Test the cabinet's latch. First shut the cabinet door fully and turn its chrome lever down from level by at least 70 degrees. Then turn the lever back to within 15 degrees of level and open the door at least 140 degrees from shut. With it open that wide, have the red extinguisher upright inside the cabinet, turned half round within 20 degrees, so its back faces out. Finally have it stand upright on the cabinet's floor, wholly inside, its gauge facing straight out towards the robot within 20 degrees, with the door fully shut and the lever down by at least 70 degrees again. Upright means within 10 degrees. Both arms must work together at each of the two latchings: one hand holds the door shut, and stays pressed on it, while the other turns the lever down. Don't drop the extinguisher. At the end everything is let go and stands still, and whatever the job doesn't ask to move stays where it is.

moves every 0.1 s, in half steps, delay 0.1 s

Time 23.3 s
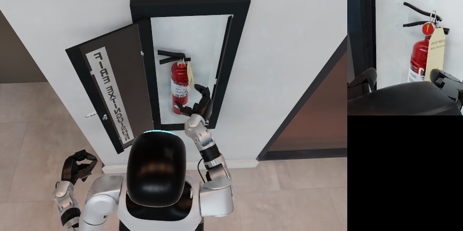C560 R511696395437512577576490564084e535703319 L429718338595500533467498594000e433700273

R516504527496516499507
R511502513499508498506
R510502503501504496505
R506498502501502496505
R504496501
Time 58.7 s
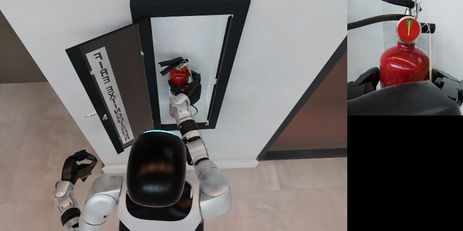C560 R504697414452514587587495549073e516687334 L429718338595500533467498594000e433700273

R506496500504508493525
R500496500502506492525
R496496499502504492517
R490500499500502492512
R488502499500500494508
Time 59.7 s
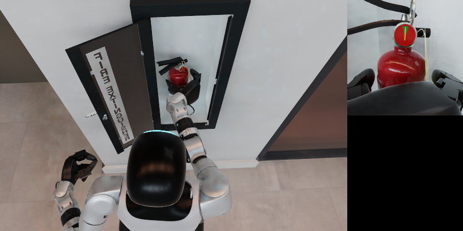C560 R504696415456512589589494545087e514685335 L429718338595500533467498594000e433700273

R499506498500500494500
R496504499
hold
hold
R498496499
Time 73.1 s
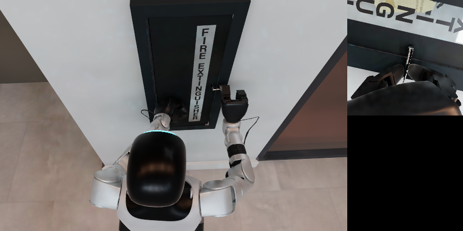C560 R542687394485505599480402501005e549697317 L509715382574567505502490599000e458701328

R487558501486498552500 L499502504
R480562499483496562500 L499502504
R473564499480492567500 L497502503
R463562498477490570500 L497502503
R453562498476486572500e442536478 L497502503
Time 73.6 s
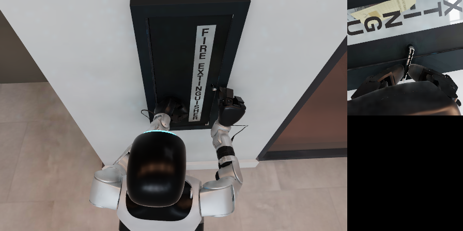C560 R541692394485497599525403501005e541701317 L509715382574567505502490599000e458701328

R445554498476484572500e438534477 L497502503
R439546496479482571499 L497502503
R440534498481482563499 L497502503
R438528500484482560498 L497502503
R440522500485480548498 L497502503
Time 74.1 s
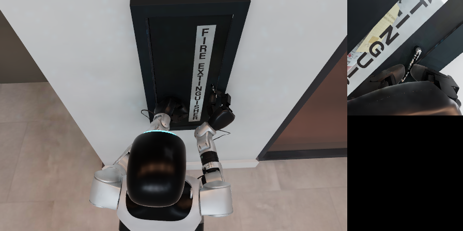C560 R535697393483494598571430508006e530707314 L509715382574567505502490599000e458701328

R440518500487480540498 L497502503
R448518501489480524498 L497502503
R454518502491482510498 L498502501
R456516503493484502498 L497502503
R458516503493484502498 L497502503
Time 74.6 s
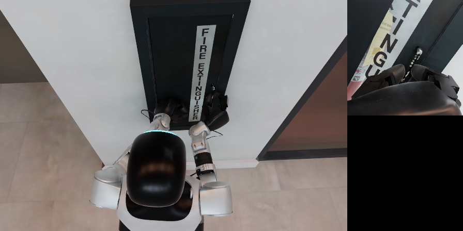C560 R533698392482493598584447511006e526708313 L509715382574567505502490599000e458701328

R458518501493484502498
R458518501493484502498 L497502503
R458516503493484502498 L497502503
R458518503493484502498 L497502503
R482510499494484500526 L497502503
R507502498494484500526 L497502503
R503502495493486502533 L497502503
R502498492497494503526 L497502503
R497498474499498502519 L497502503
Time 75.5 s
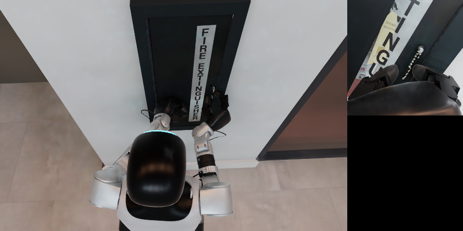C560 R533698392474496597583448520024e528709311 L509715382574567505502490599000e458701328

R495500457500498500513 L497502503
R501498434499492498516 L490502485
R503494420500486494514 L480502468
R517496420493466488521 L465500447500500500514
R526502426484446483519 L453500438502500501511
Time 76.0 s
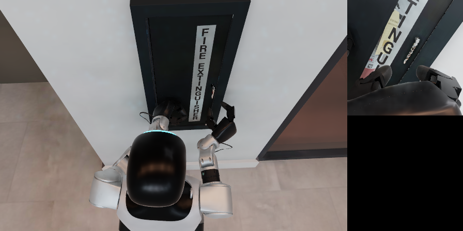C560 R537701379471501596581448525040e532711299 L507716379574567505502491600000e456703325

R530506450481442485519 L439500428502500501535
R527506470485448488515 L431502425501500498532
R520506487488460492514 L431502434501500498540
R523512492488470492511 L434502445501502498536
R514508495492484498508 L444502462502500499537
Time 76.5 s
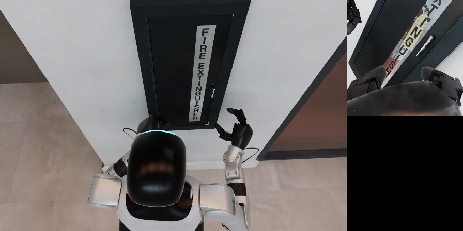C560 R543702371439519577558444559056e547707288 L492717364574567504502491600031e443708313

R509506496496494501507 L455502473502500499528
R505500497499498502506 L476500487501500496520
R505500497499500502505 L487500494499500498513
R505500497500500500505 L494502498498500499509
R503500497500502500505 L495506497498498501507
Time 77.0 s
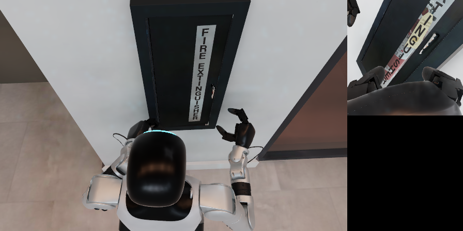C560 R544703371435521573554445564059e549706287 L486717360575566505503489599057e436708306

L493506496498498501506
L493506496498498501505
L494506498498498499505
L496504499498498499505
L498502499498500499505
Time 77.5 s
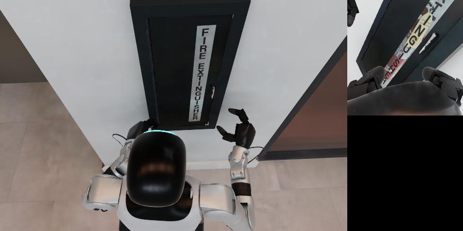C560 R544703371435521573554445564059e549706287 L485717359575566505502490599059e436708306

hold
hold
hold
hold
hold
